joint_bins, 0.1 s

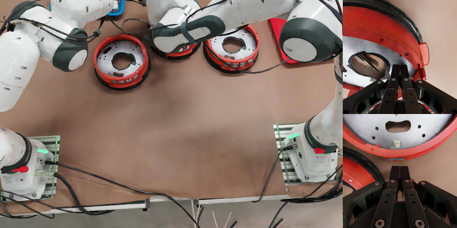R joints 56 32 -2 -104 1 135 79, 381 2 65, 0 0 -100, -44 -90 0, 0. L joints -46 61 9 -59 -38 126 -92, 568 -72 48, -11 -39 -92, 94 -33 3, 0. Camera -249 8 1085, 34 -2 -94, -7 -100 0

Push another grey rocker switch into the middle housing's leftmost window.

127 128 128 129 128 128 127 0 128 128 128 128 128 128 128 0
